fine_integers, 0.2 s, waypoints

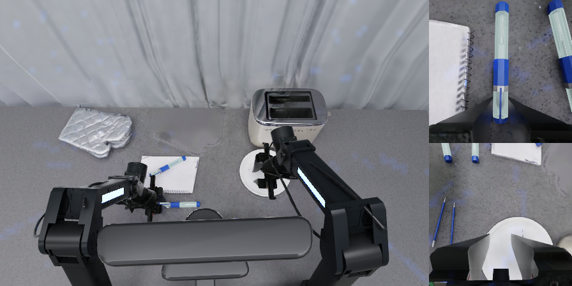R 359 -156 133, 11 37 -92, 99 -4 11, 31. L 316 159 15, 1 -35 -94, -100 2 -1, 18. Camera 70 -19 929, 47 -1 -89, -6 -100 -2
35862,-15624,13262,-20721,-20363,-5177,3145,31551,15876,1474,20067,-20545,3766,1795

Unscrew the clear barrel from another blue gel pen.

35861,-15624,13262,-20727,-20365,-5178,3172,31744,15099,4816,20206,-20867,4112,0
